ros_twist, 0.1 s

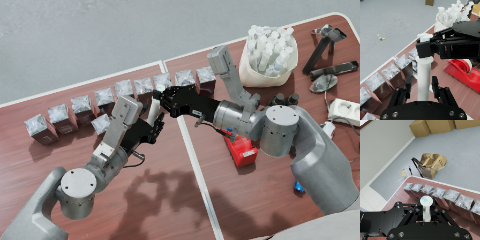R 453 0 287, 67 71 -24, 56 -68 -47, 11. L 434 30 231, 59 -66 -47, -75 -66 0, 35. Camera 144 56 1012, 31 -10 -94, -31 -95 0

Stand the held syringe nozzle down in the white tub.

right_twist: {linear: {x: 0.014, y: -0.124, z: 0.049}, angular: {x: -0.15, y: -0.06, z: -0.18}}
right_gripper: {position: 0.000}
left_twist: {linear: {x: -0.008, y: 0.015, z: 0.007}, angular: {x: 0.00, y: 0.00, z: 0.00}}
left_gripper: {position: 0.050}
